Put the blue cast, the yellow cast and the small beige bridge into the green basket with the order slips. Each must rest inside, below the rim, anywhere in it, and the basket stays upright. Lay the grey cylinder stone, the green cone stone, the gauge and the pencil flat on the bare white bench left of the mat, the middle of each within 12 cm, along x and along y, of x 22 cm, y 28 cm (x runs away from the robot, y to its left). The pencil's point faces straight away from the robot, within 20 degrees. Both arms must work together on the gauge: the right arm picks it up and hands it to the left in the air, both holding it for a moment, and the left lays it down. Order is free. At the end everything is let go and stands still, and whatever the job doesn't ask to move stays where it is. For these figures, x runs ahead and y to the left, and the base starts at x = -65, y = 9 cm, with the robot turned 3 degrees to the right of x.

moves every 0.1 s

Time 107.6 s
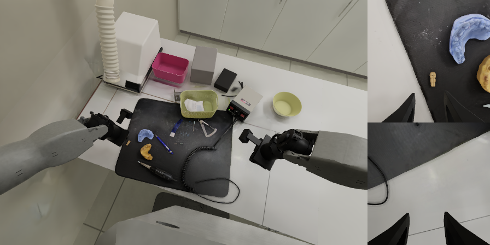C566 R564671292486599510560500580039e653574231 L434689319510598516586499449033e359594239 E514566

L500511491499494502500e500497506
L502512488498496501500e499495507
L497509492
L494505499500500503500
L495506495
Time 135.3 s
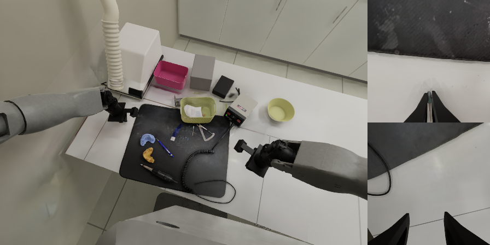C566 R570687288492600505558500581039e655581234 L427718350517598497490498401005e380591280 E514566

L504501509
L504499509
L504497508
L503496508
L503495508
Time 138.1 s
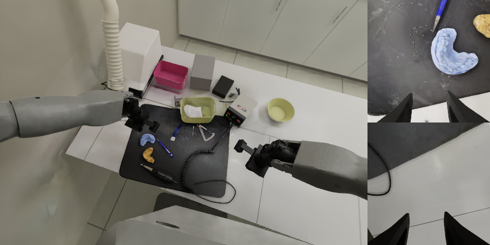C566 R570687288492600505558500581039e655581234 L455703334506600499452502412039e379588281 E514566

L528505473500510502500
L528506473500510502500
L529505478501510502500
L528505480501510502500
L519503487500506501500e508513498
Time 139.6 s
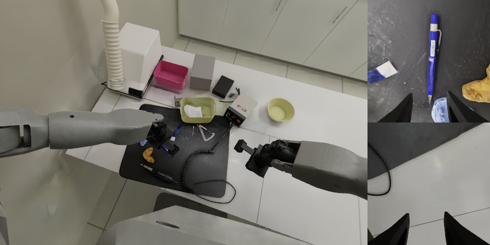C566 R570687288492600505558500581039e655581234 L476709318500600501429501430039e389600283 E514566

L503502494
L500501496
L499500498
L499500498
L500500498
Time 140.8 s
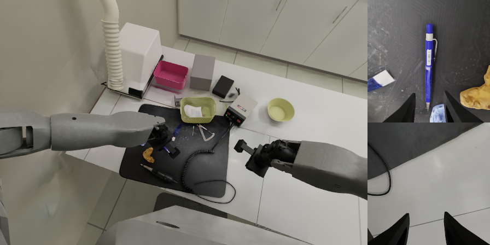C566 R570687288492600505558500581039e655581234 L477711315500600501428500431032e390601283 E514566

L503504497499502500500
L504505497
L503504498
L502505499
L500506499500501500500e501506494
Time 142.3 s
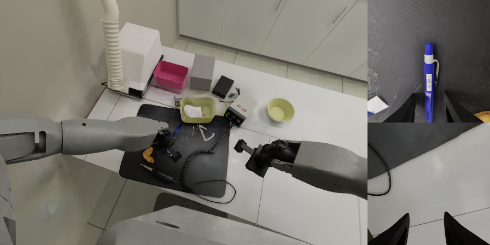C566 R570687288492600505558500581039e655581234 L479719314499600500426500433032e393606281 E514566

L500500500
L500500500
L499500500
hold
L500500500500500500468
L499500500500500500468
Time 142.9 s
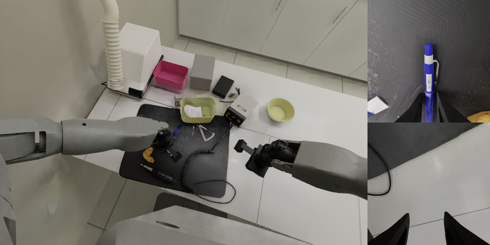C566 R570687288492600505558500581039e655581234 L480719314499600500426500433012e393606281 E514566

L500500500500500500483
L499500501500500500493
L499500501500500500493
L499500501500500500493
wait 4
L499492501
L499485500
L495475503500501500493
L491466507500502500493
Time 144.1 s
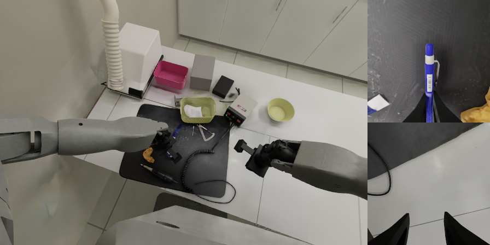C566 R570687288492600505558500581039e655581234 L479714311500600499425499434007e391604281 E514566

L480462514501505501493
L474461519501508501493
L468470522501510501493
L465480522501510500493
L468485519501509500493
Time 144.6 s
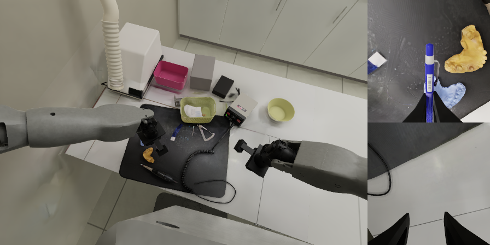C566 R570687288492600505558500581039e655581234 L467701319500600499415500447007e381592281 E514566

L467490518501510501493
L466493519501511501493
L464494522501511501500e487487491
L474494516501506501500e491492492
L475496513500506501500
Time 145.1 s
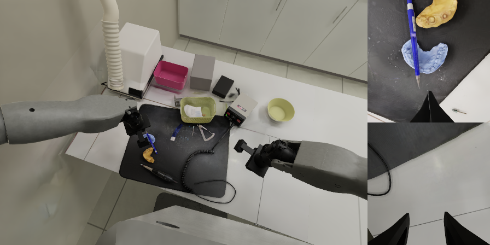C566 R570687288492600505558500581039e655581234 L453698328500600502408501461000e376586278 E514566

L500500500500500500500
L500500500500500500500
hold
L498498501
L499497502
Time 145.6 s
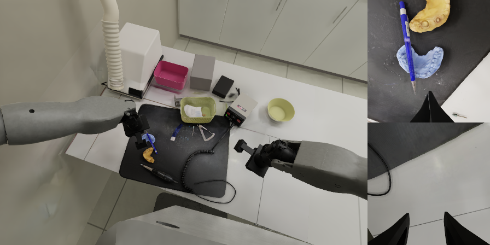C566 R570687288492600505558500581039e655581234 L452700326501600500406501465000e375586277 E514566

L499496502
L501498503503499501525
L503500503505497502525
L508502503508495504518
L512505501510494505500
L513504498506497502500
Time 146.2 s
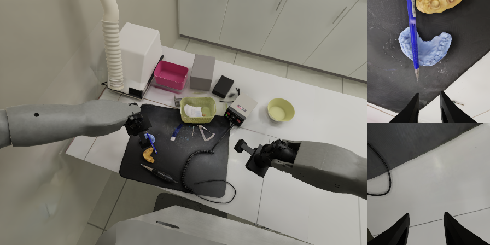C566 R570687288492600505558500581039e655581234 L453700330494599513409500458023e377588278 E514566

L512505496503499501500
L507505500504498502500
L505506501505497503500
L506506499504498502500
L506506498502498501500
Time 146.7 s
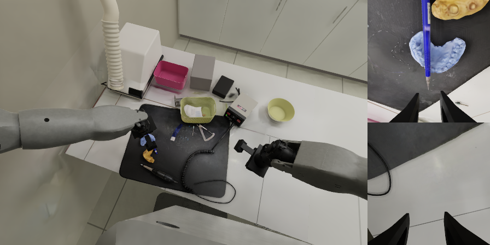C566 R570687288492600505558500581039e655581234 L457703330491597520411501455023e379591279 E514566

L504506499502498501500
L503506500502499502500
L503504499
L502501498
hold
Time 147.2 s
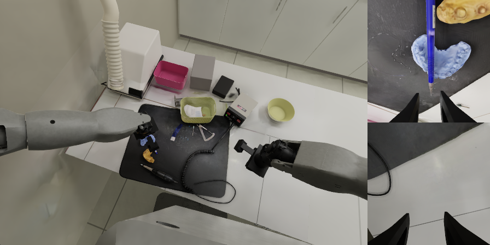C566 R570687288492600505558500581039e655581234 L458705330489597522411500454023e381593279 E514566

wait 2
L501502499
L500505498
L501506497
L501506497
L501507498
L501506499
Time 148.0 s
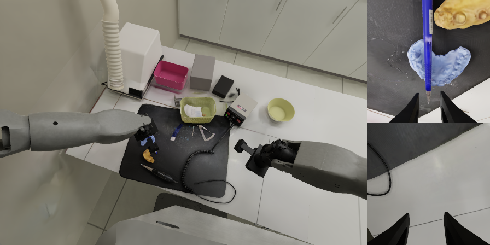C566 R570687288492600505558500581039e655581234 L457708330488597522411499454023e382595279 E514566

L501506499
L502507499
L501506499
L501503499
hold
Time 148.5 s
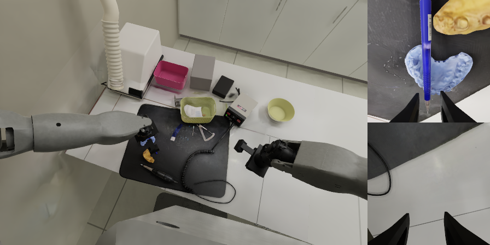C566 R570687288492600505558500581039e655581234 L457710329488597522411499454023e383596279 E514566

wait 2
L502501500
L502502500
hold
L500500500
hold
L500499500
L500498499
L500497499
L499498500
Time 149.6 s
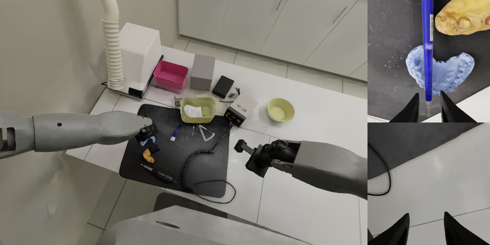C566 R570687288492600505558500581039e655581234 L457710330488597522412499453024e383596279 E514566

L499499500500500500475
L500499500500500500475
L501499500500500499489
L500499499500500500494
L500499500500500500494
L500499500500500500494
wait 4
L501497500
L501495501
L502491502
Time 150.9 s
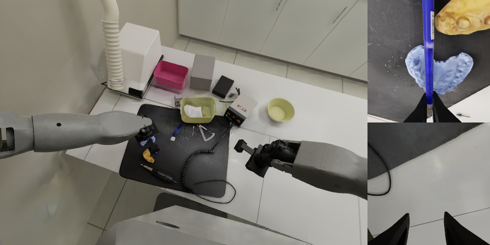C566 R570687288492600505558500581039e655581234 L458710329488597522411499454006e382596279 E514566

L505488503
L502484503
L498480504500501500494
L489479506499503500494
L482479509498506499494
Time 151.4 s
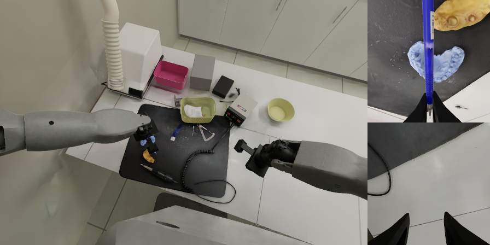C566 R570687288492600505558500581039e655581234 L457704328489597520409499457006e380592279 E514566

L474480514497508498494
L467480517496510498494
L475485514498506500494
L474491515498506500494
L473498515495511499494
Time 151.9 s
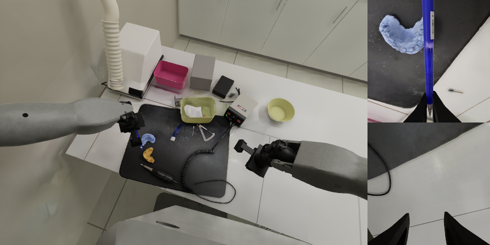C566 R570687288492600505558500581039e655581234 L446698333496599514404500473006e373583276 E514566

L469498517495511499494
L461497520497509500494e491490492
L462497518496510500494e492492493
L465500514495510500494
L465503511494511501494
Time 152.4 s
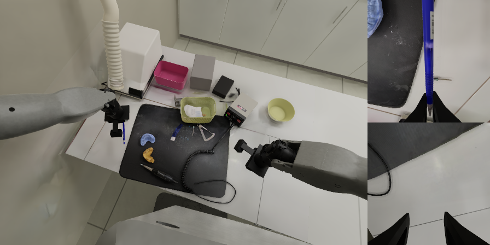C566 R570687288492600505558500581039e655581234 L430698341500600506400500493006e370579274 E514566

L464502515495511501494
L467498519496510501494
L467500519496510501494
L467504519496511501494
L468505518496510501494
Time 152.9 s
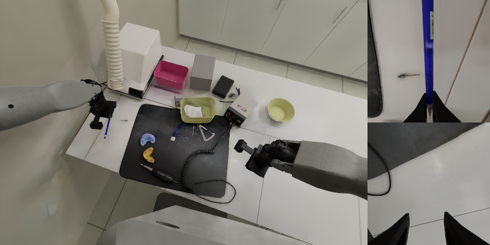C566 R570687288492600505558500581039e655581234 L412701348500600497401500513006e371579276 E514566

L473512514495509501494
L476517514496509501494
L482517513497508501494
L485516511497506502494
L489514510498504501494
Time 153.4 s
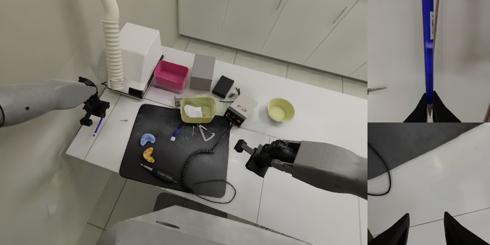C566 R570687288492600505558500581039e655581234 L400710352497600491404500526006e376583280 E514566

L492512509499504501494
L496507506
L498506505
L499506504500501500494
L499506504
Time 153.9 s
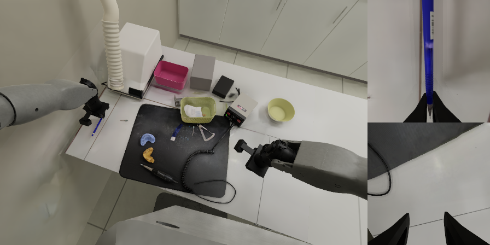C566 R570687288492600505558500581039e655581234 L398715353496599489404500530006e379586283 E514566

L500506502
L500505503
L501505503
L501505502
L502505500
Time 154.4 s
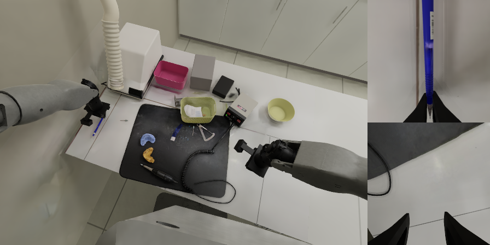C566 R570687288492600505558500581039e655581234 L398717355496599490405500530006e381588284 E514566

L501503500
L500501500
hold
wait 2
L501502500
L501504500
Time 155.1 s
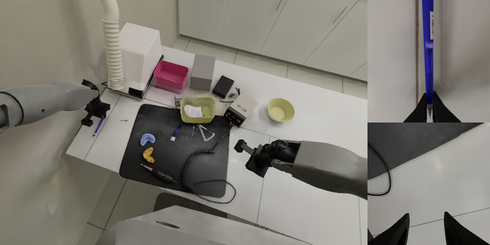C566 R570687288492600505558500581039e655581234 L398718355496599490405499530006e382588284 E514566

L501503500
hold
hold
hold
hold
L500498500500501500540
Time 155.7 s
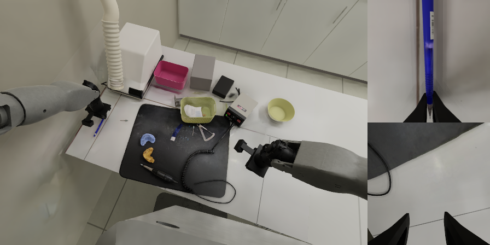C566 R570687288492600505558500581039e655581234 L398719355496599490405499530010e382589284 E514566

L500498500499501500540
L501490500500500500540
L502482500500499500540
L508476494500496499533
L510471494501493500517
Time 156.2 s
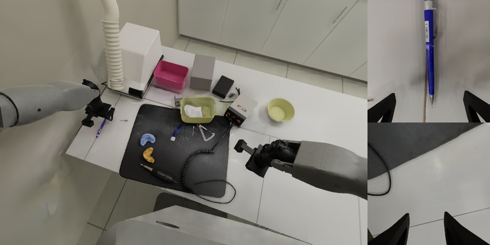C566 R570687288492600505558500581039e655581234 L400714353496599490404499527079e379586282 E514566

L519470485501490499500
L526472477501488499500
L528484470500487499500
L526492472500488499500
L525496473500488499500
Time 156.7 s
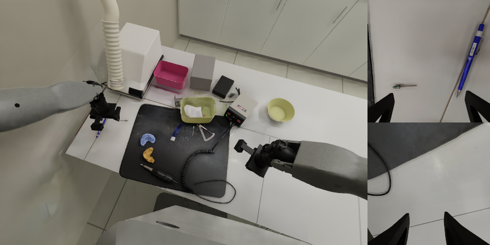C566 R570687288492600505558500581039e655581234 L414704344499600492400499504080e372581276 E514566

L527496475501488500500
L529496475501488499500
L528497477502488499500
L526498476501488500500
L527499475501487500500
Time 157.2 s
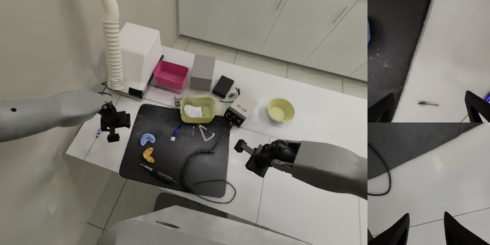C566 R570687288492600505558500581039e655581234 L427704333500600494401499483080e370581273 E514566

L528499477501488500500
L529500476501488500500
L530502476501488500500
L532502475501488499500
L533504475501488499500
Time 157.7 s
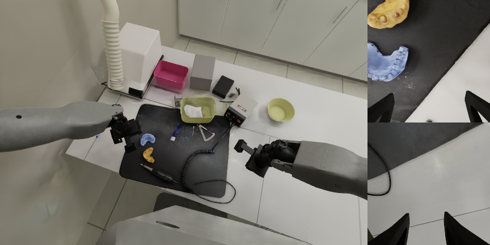C566 R570687288492600505558500581039e655581234 L441704322500600498409499458080e371584272 E514566

L531505476501488500500
L529505477501490500500
L521503484500494499500
L517502487500495499500
L514502490500494500500
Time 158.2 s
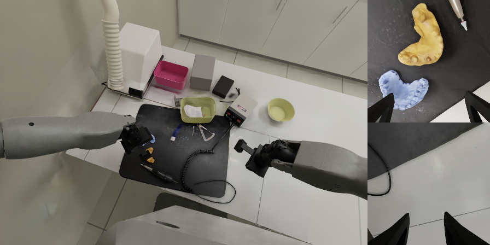C566 R570687288492600505558500581039e655581234 L452707314500600500417500444080e374589272 E514566

L514503489500494500500
L514502490500496500500
L513501491500497500500
L509501494500497500500
L507501494
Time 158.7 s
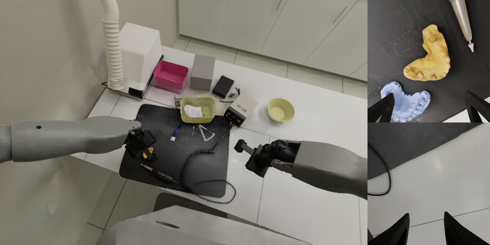C566 R570687288492600505558500581039e655581234 L456708310499600500422499438080e376592272 E514566

L507501494500498499500
L508500495500497499500
L508501494
L506500497500499500500
L504499498
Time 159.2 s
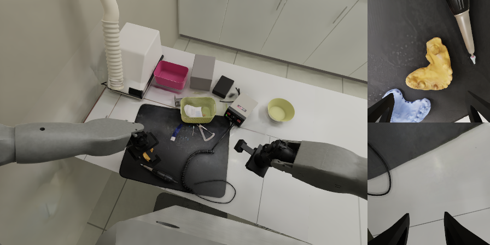C566 R570687288492600505558500581039e655581234 L459709308499600500424499435080e376594272 E514566

L502498500
L501499500
L502499500
L502498500
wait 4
L501502500500498500500
